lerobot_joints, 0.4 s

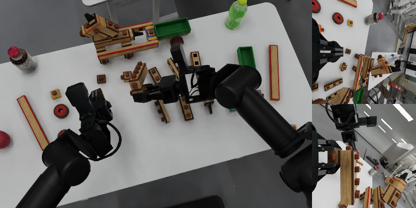R joints -38 -21 39 -73 -61 45 35, 519 30 196, 16 95 -28, 66 -32 -68, 31. L joints -35 44 -56 -103 90 16 56, 555 159 169, 77 -3 -64, 9 -98 15, 6. Camera 239 46 1045, 27 -7 -96, -25 -97 0
{"right_j1.pos": -38.2, "right_j2.pos": -21.4, "right_j3.pos": 39.0, "right_j4.pos": -73.4, "right_j5.pos": -60.9, "right_j6.pos": 45.3, "right_j7.pos": 35.0, "right_grip.pos": 29, "left_j1.pos": -35.3, "left_j2.pos": 43.7, "left_j3.pos": -56.0, "left_j4.pos": -103.4, "left_j5.pos": 89.8, "left_j6.pos": 16.3, "left_j7.pos": 55.9, "left_grip.pos": 6}

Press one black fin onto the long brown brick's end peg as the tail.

{"right_j1.pos": -38.2, "right_j2.pos": -21.4, "right_j3.pos": 39.0, "right_j4.pos": -73.4, "right_j5.pos": -60.9, "right_j6.pos": 45.3, "right_j7.pos": 35.0, "right_grip.pos": 0, "left_j1.pos": -28.7, "left_j2.pos": 45.2, "left_j3.pos": -56.2, "left_j4.pos": -118.5, "left_j5.pos": 77.5, "left_j6.pos": 7.8, "left_j7.pos": 56.2, "left_grip.pos": 0}
